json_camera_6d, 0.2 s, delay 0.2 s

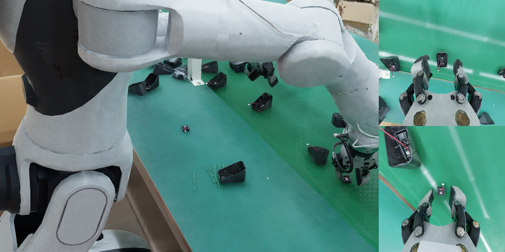R 393 124 1084, 4 61 79, 99 6 -10, 39. L 233 -144 1339, 40 57 72, 60 43 -67, 55. Camera 696, 0 -84 -54
{"right": {"position": [0.393, 0.124, 1.084], "rotation": [0.113, -0.792, 0.601, 0.993, 0.063, -0.104], "gripper": 0.039}, "left": {"position": [0.233, -0.144, 1.339], "rotation": [0.696, -0.698, 0.169, 0.599, 0.435, -0.673], "gripper": 0.055}}

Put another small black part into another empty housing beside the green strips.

{"right": {"position": [0.392, 0.125, 1.087], "rotation": [0.113, -0.791, 0.601, 0.993, 0.064, -0.103], "gripper": 0.000}, "left": {"position": [0.233, -0.144, 1.339], "rotation": [0.696, -0.698, 0.169, 0.598, 0.435, -0.673], "gripper": 0.056}}
